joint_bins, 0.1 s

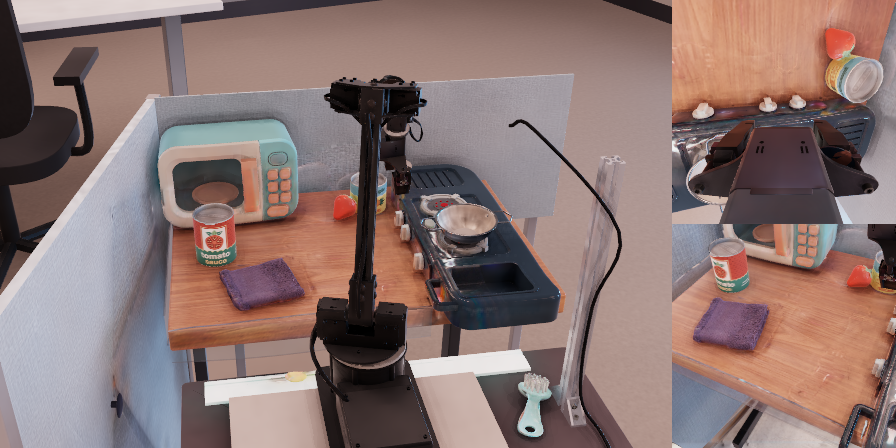R joints -18 14 6 2 52 -111, 364 -119 132, 28 -7 -96, 96 3 28, 51. Camera -747 144 696, 86 -13 -50, -15 -99 0

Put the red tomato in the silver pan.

135 149 98 128 143 116 255
